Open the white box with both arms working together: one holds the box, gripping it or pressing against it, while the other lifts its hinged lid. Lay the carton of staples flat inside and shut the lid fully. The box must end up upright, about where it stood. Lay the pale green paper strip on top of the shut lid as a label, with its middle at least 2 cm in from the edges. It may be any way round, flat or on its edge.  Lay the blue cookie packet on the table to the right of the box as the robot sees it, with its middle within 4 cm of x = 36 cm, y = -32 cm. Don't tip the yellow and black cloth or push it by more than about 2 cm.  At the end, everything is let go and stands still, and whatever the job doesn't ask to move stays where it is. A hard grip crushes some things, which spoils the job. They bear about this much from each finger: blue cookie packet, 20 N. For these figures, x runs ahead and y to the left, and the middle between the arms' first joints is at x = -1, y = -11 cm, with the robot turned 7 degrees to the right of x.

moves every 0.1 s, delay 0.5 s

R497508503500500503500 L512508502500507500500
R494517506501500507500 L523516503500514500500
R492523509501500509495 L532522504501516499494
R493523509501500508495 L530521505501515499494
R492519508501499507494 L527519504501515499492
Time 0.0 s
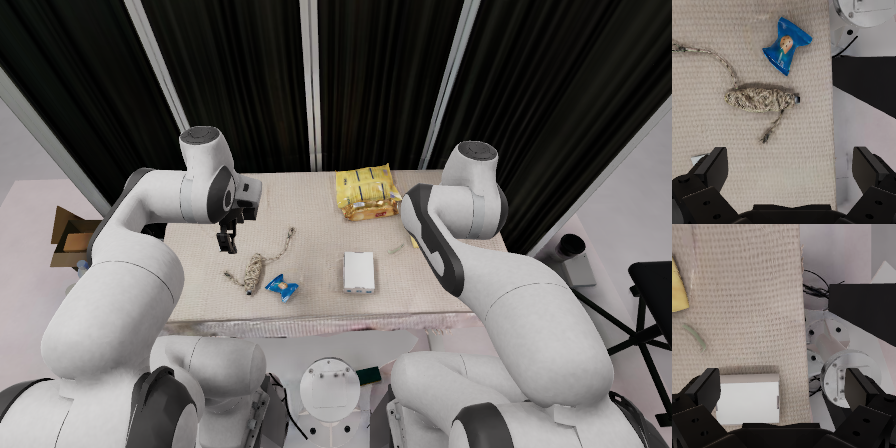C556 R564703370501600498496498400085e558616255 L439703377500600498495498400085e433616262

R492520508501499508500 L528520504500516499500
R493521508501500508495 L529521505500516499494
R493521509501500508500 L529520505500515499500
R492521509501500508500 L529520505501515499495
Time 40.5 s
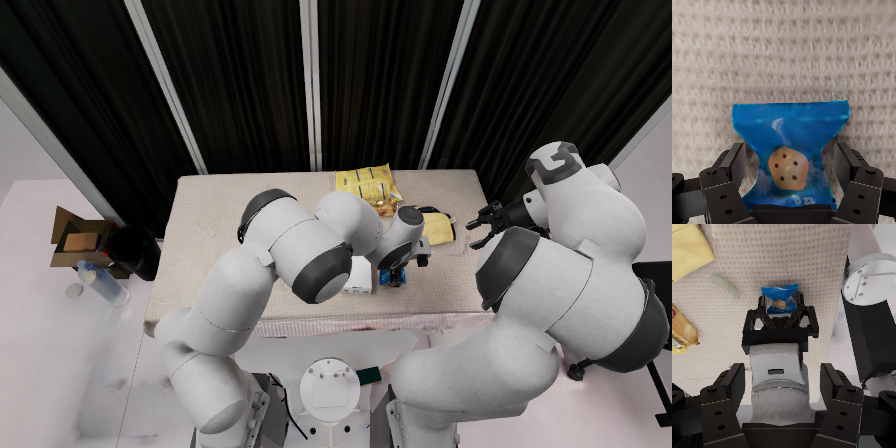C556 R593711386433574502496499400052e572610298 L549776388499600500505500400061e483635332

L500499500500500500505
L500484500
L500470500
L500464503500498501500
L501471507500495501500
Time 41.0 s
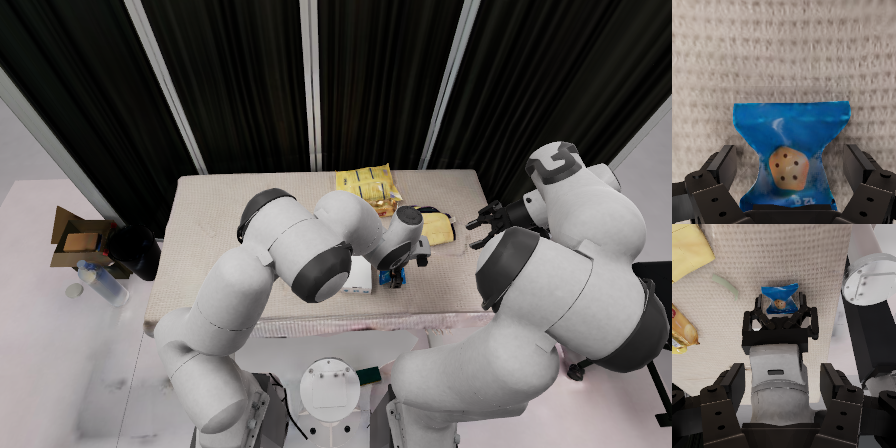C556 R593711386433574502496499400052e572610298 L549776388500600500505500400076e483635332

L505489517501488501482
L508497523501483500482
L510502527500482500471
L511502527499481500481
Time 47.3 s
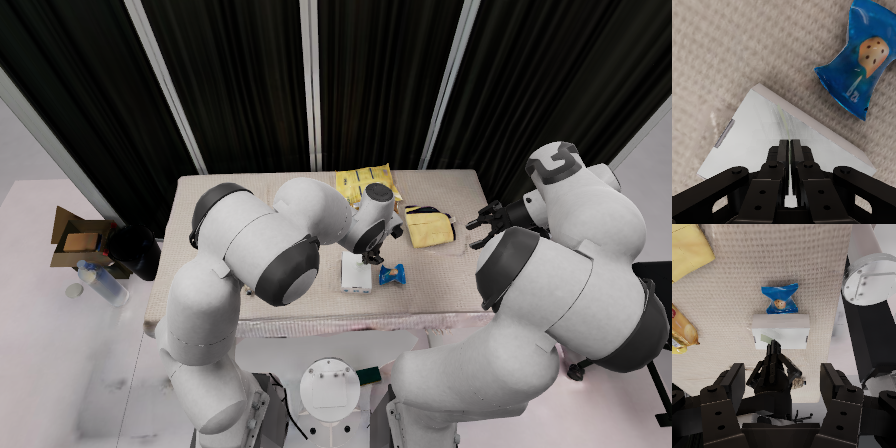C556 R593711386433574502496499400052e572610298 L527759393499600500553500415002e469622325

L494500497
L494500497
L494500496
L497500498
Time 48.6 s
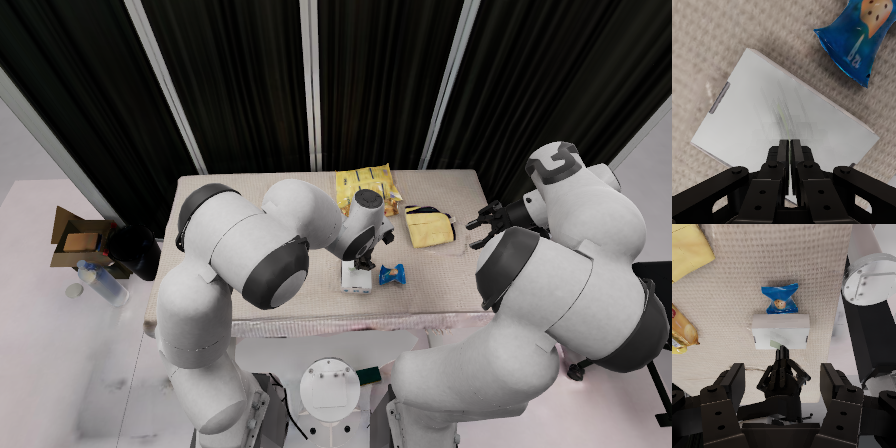C556 R593711386433574502496499400052e572610298 L521760388499600500553500415002e466619323

L501501500500499499524
L501501500500499499524
L500501500500500500522
L500500500500500500512
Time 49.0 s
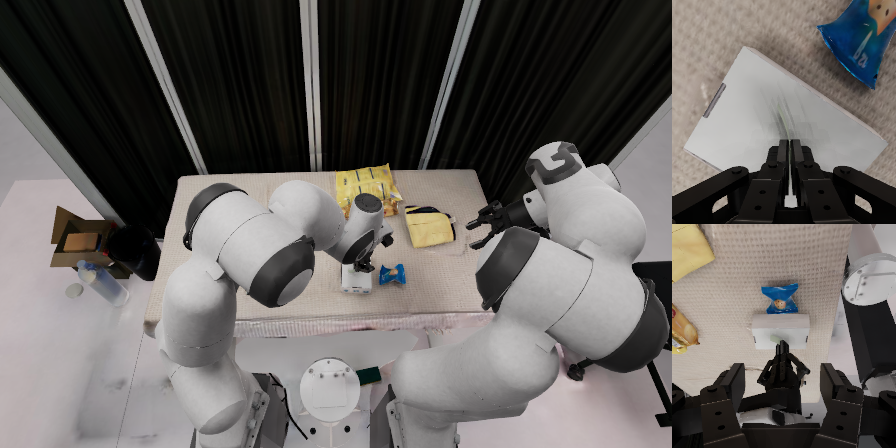C556 R593711386433574502496499400052e572610298 L521763389499600500553501415002e468620324

L500485500500500500522
L500471500500500500519
L499460499500500500534
L498461499500500500525
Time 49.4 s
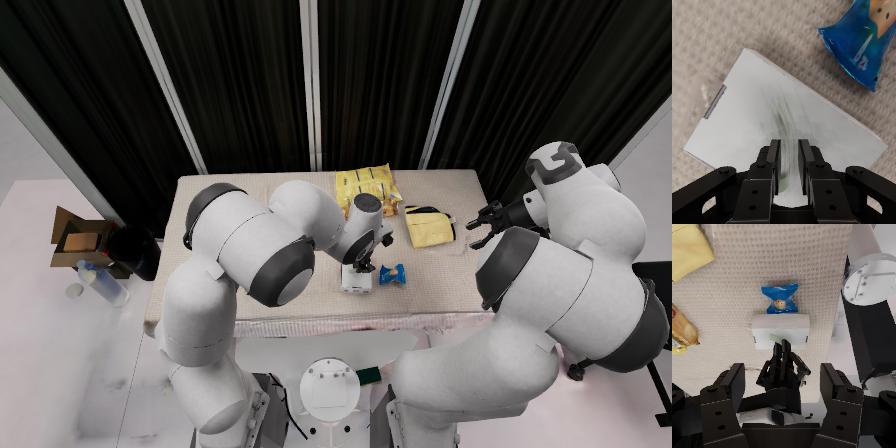C556 R593711386433574502496499400052e572610298 L521763389500600500554500416018e467620324

L498464499500500501532
L498462499500500501523
L499475499500500501514
L499493499500500500505
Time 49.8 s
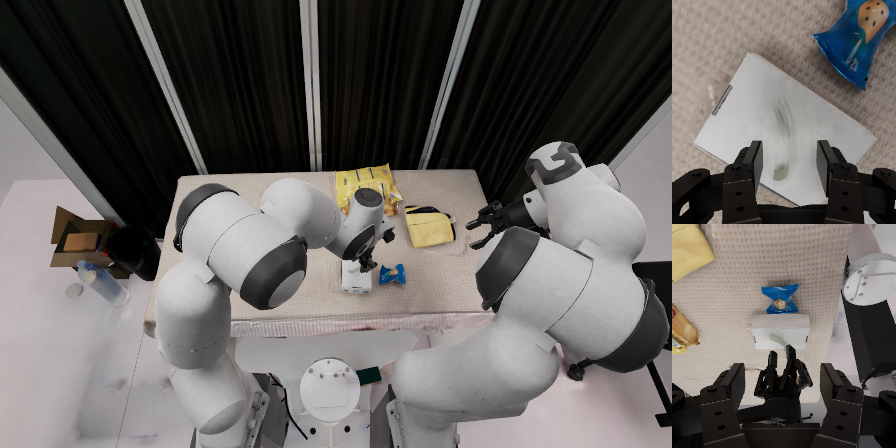C556 R593711386433574502496499400052e572610298 L521754389501600500553500415047e463617321

L499506499
L500503500
L500498500
hold
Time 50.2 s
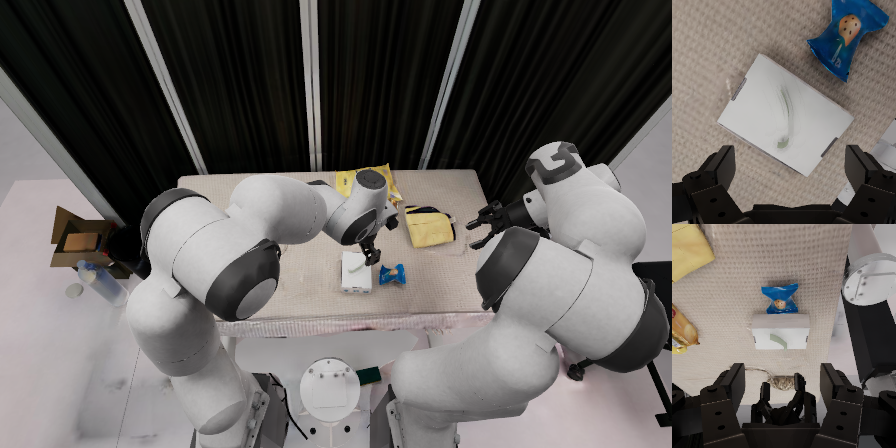C556 R593711386433574502496499400052e572610298 L521739389500600500553500415080e456613316

hold
hold
hold
hold
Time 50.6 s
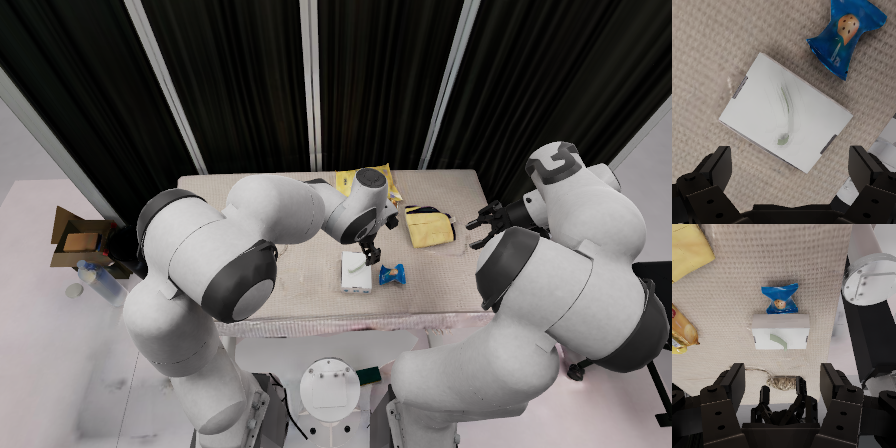C556 R593711386433574502496499400052e572610298 L521740389500600500553500415080e455613315

hold
hold
hold
hold
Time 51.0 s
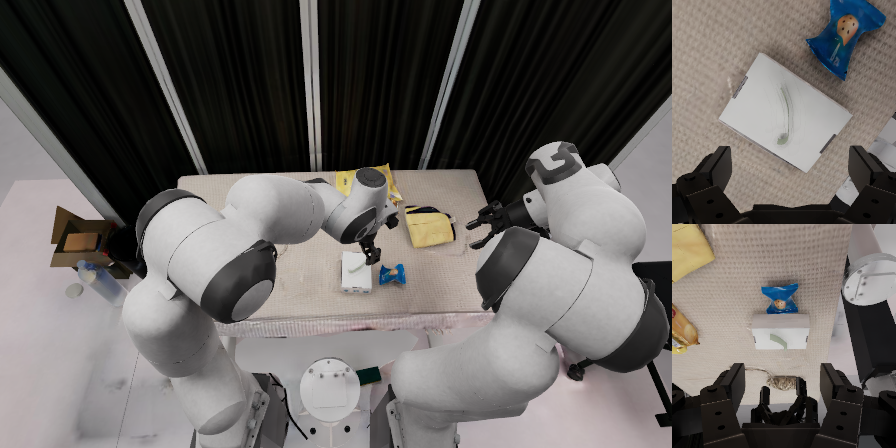C556 R593711386433574502496499400052e572610298 L521740389500600500553500415080e455613315

hold
hold
hold
hold
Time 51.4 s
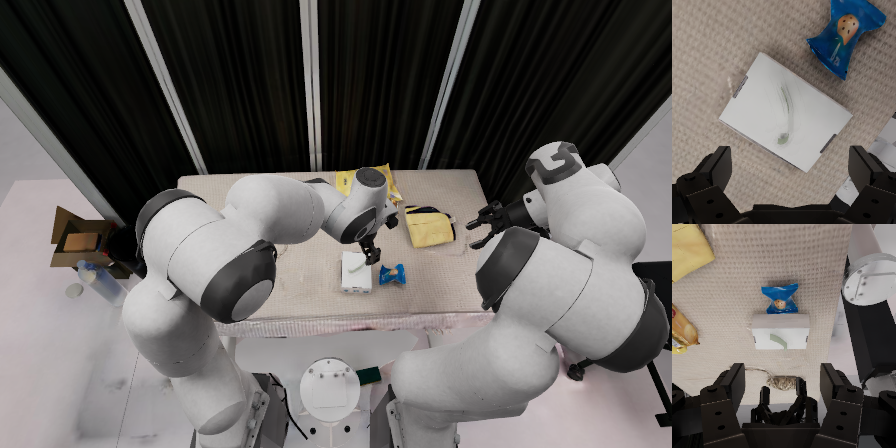C556 R593711386433574502496499400052e572610298 L521740389500600500553500415080e455613315

hold
hold
hold
hold
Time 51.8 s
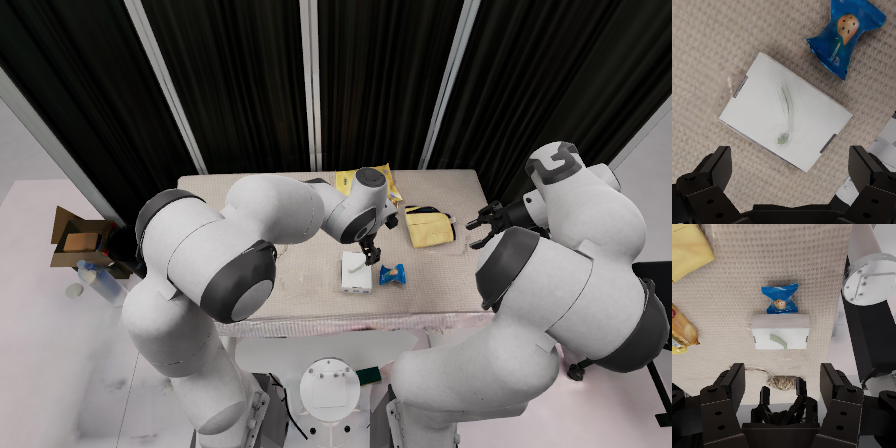C556 R593711386433574502496499400052e572610298 L521740389500600500553500415080e455613315

done
